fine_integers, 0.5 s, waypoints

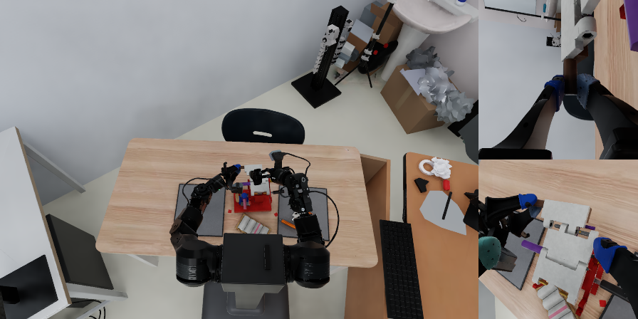R 381 -48 225, 50 56 -66, 36 -83 -44, 94. L 432 51 156, 69 -70 -18, -26 -1 -97, 13. Camera -111 17 1246, 47 2 -88, 2 -100 -2
38145,-4769,22542,-24307,-2814,-8223,9359,43158,5062,15636,-10091,19162,-17339,1254

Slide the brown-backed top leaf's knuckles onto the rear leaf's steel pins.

38130,-4731,22528,-24316,-2837,-8225,9480,43232,3846,15771,-10102,19310,-17219,0
